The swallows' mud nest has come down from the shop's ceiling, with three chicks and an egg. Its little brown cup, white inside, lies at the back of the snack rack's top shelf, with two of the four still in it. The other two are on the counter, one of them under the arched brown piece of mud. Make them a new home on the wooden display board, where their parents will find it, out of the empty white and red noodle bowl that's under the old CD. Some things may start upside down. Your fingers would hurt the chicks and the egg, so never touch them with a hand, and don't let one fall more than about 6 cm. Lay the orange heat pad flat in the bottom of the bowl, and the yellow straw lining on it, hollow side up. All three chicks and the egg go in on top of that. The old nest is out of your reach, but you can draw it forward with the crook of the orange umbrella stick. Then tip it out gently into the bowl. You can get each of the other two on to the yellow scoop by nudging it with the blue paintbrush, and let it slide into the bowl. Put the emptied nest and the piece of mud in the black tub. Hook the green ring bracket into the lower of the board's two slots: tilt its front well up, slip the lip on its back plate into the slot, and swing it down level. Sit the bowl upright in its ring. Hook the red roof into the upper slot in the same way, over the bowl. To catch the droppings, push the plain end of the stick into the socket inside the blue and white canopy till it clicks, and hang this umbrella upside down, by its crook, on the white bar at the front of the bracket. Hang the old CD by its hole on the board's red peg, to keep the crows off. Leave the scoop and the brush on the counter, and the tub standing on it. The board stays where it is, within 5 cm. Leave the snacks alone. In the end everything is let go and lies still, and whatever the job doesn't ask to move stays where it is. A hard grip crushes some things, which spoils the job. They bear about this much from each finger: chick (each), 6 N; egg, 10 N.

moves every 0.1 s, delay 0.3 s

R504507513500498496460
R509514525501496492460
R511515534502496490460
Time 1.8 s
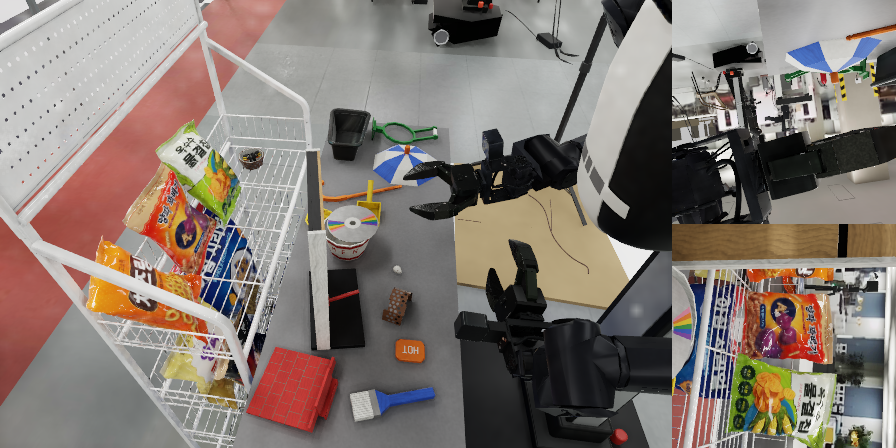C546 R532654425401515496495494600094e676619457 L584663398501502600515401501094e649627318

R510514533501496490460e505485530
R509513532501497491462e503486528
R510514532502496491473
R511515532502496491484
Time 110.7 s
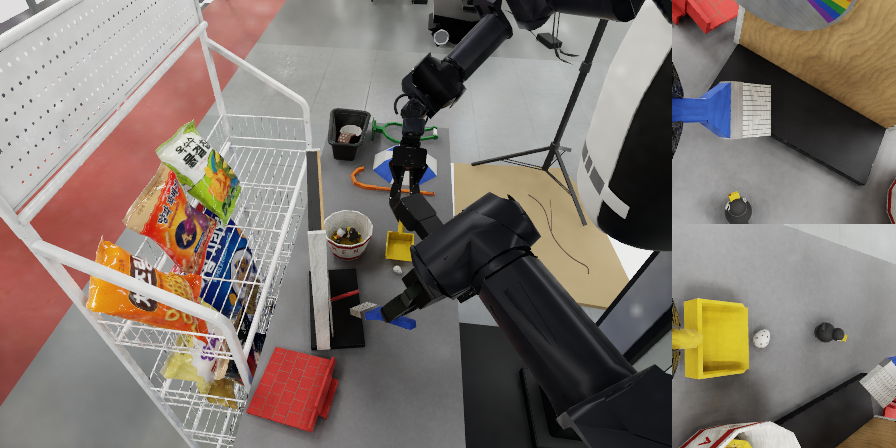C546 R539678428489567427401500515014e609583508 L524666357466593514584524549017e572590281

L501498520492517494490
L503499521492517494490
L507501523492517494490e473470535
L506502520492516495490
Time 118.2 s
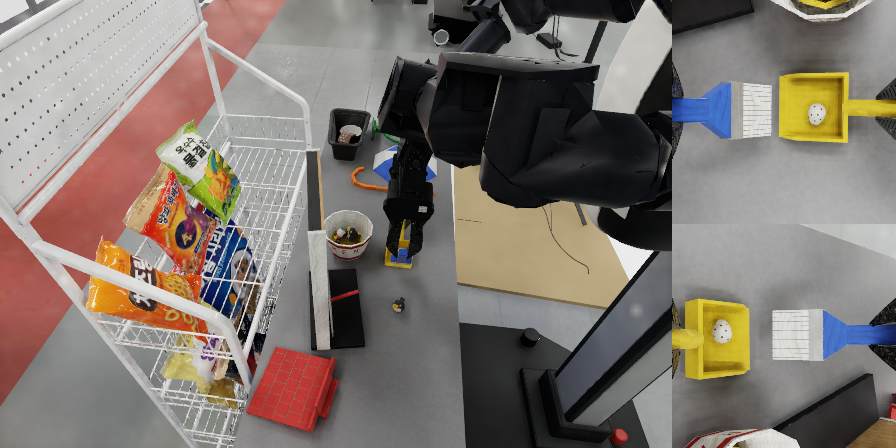C546 R539680425488565425401500516014e608586506 L533662387501600496599498485017e546554329

R497497478497500501490 L496497467e504486474
R497496477497500501490 L495498469e504486478
R497497477 L494500469
R496499474501500500490 L495503467
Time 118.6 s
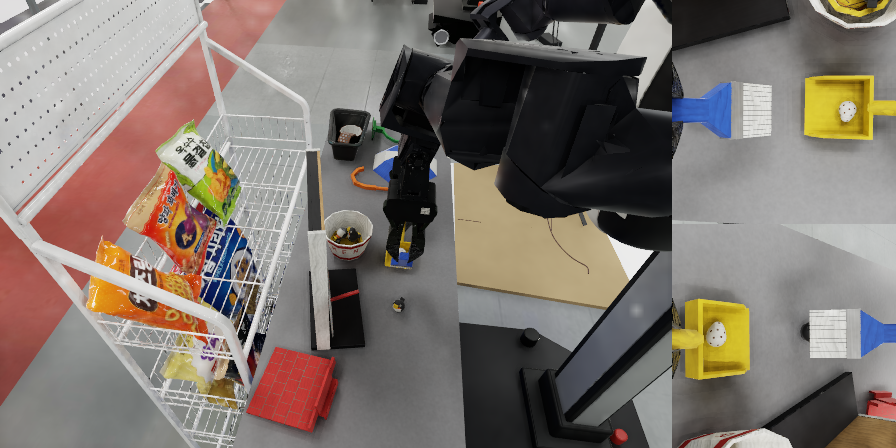C546 R539681421487558420401500516014e607589504 L532657378501600497599498485017e547549319

R498497474 L496503470
R497495480 L497506475
R498499486 L497508477
R498498485 L498509475
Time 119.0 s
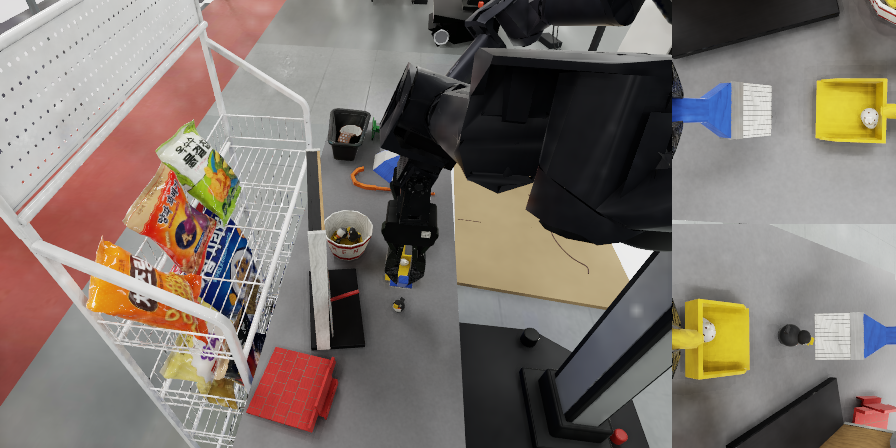C546 R539680411487558420401500516014e605591502 L531658366501600496599498486017e549546310

R499498488501500500490 L498506481
R498498494 L498503490
R498497497 L498505494
R498498499e503503500 L499507495
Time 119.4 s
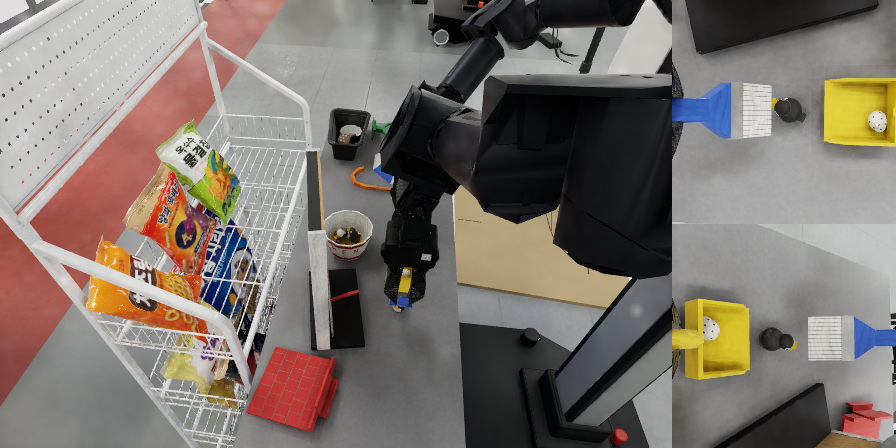C546 R538681407487559420401501516014e603592501 L530661358501600496599499485017e551546304

R499498499 L500509493
R499498499 L499508494
R499498500 L499508495
R499499500 L499508495
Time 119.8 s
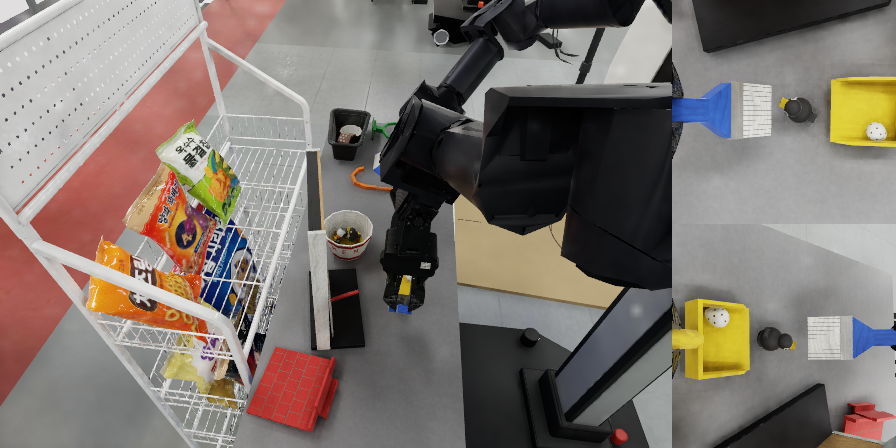C546 R538681406487559421401501516014e603592501 L530663356501600496599499485017e551547302

L499508494
L499505496
L499502497
L499501498
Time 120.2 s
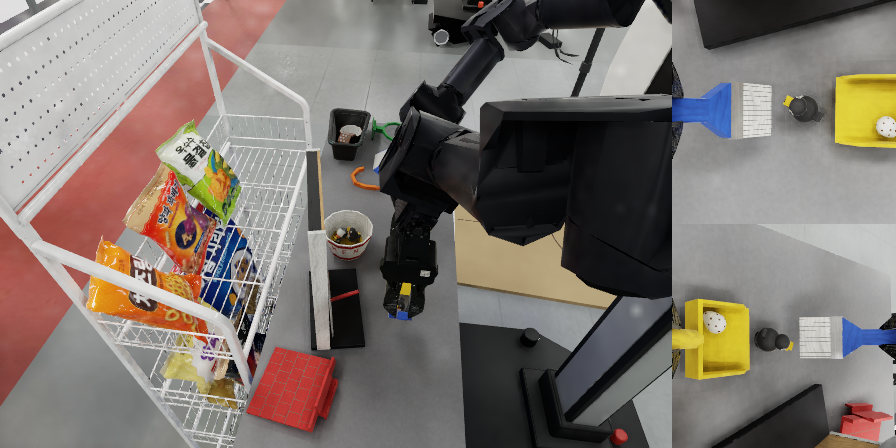C546 R538680405487559420401500516014e603592501 L530666355501600496599499485017e551548302

hold
hold
hold
hold
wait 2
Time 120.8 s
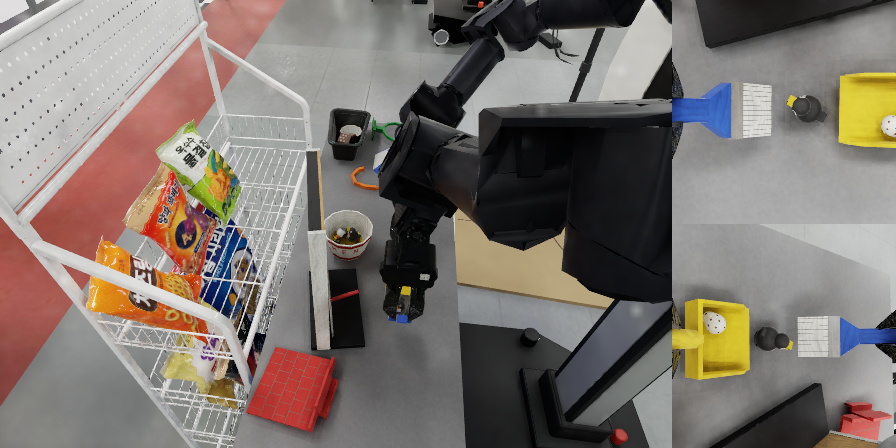C546 R538680406487559420401500516014e603592501 L530666355501600496599499485017e551549301

hold
R499500498503500500490 L500503501
R499501496507500499490 L500506502
R499498494506499499490 L501506502
R501498492506499499490 L502506503
R501501493508499499490 L501506504
R501499491506499500490 L501505504
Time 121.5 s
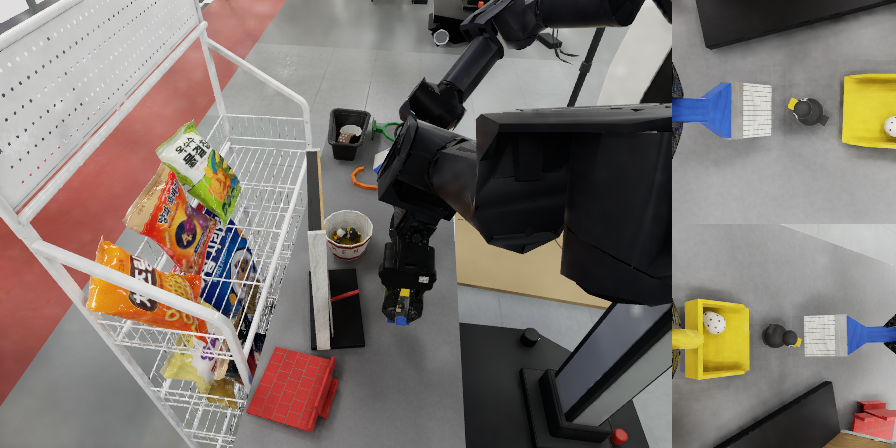C546 R538680405488565425401500516014e602591501 L530668355501600496599499486017e551550302

R500498494 L501505505499501500490
R502501498 L502505506
L502504506
L502502506
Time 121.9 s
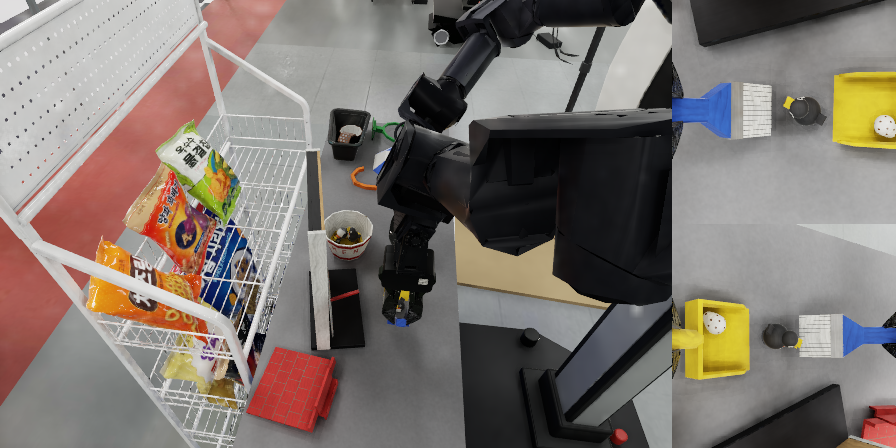C546 R538681403488570430401499516014e599590500 L530670355500600495599499486017e550551303

L501500508
L502500508
L501500508
L502500508
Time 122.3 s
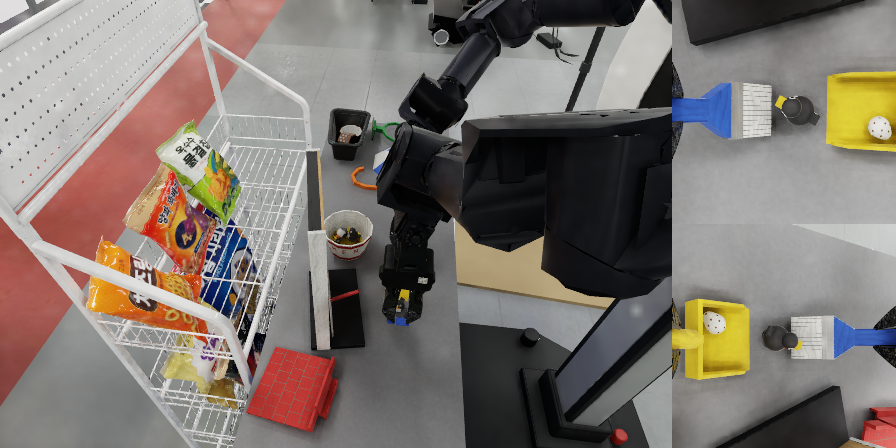C546 R538681403488571430401499516014e599590500 L530671357501600495599499485017e549552305

L502499508
L502499508
L501500509
L501500508
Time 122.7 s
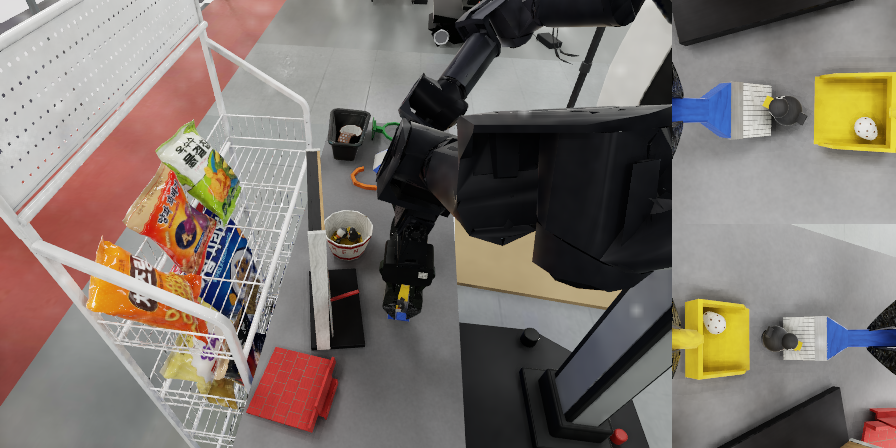C546 R538681403488571430401499516014e599590500 L531671360500600495599499485017e549553307

L502500508
L502499509
L502499509
L502500508
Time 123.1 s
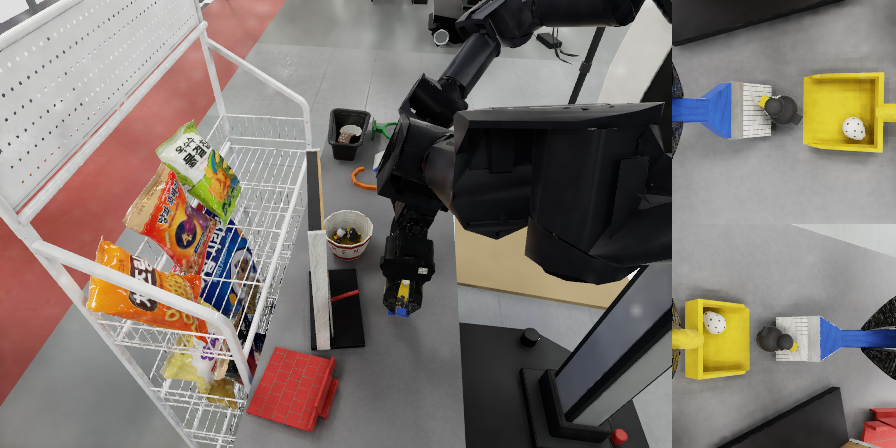C546 R538681403488571430401499516014e599590500 L531671362500600495599499485017e548554309

L502500508
L502500508
L502500509
L502499509
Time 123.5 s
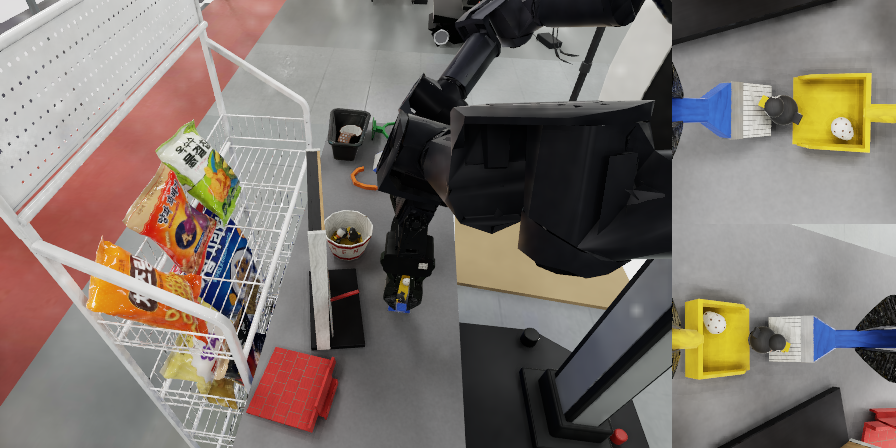C546 R538681403488571430401499516014e599590500 L531671364500600495599499485017e548554311

L500500500
L500500500
hold
hold
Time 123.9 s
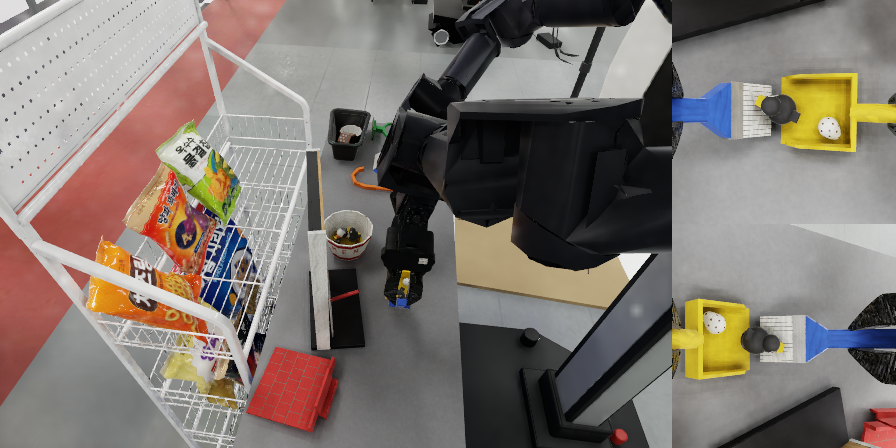C546 R538681403488571430401499516014e599590500 L531672367500600495599499485017e547555313

hold
hold
hold
hold
hold
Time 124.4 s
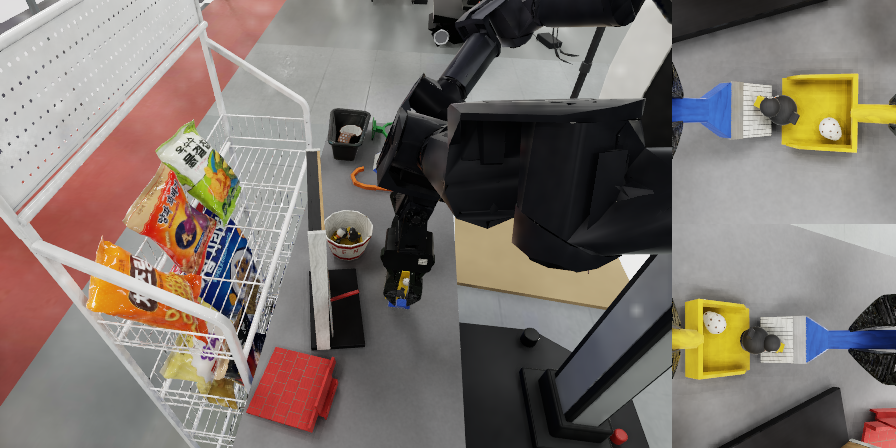C546 R538681403488571430401499516014e599590500 L531672366500600495599499485017e547555313

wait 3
L501499503
L501499506
L501499506
L501499506
L501499506
L501499506
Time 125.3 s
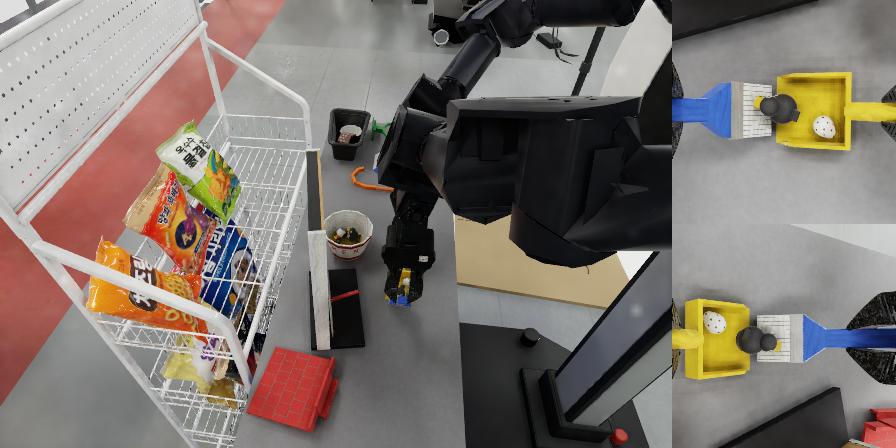C546 R538681403488571430401499516014e599590500 L532671368501600495599499485017e547555314

L501499505
L501498506
L501498506
L500499506
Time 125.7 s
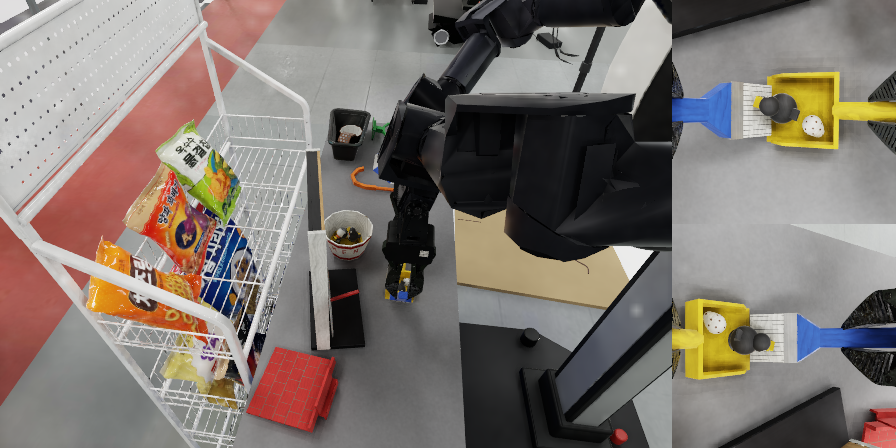C546 R538681403488571430401499516014e599590500 L532671370501600495599499485017e547555316

L500499506
L501499505
L500499503
hold
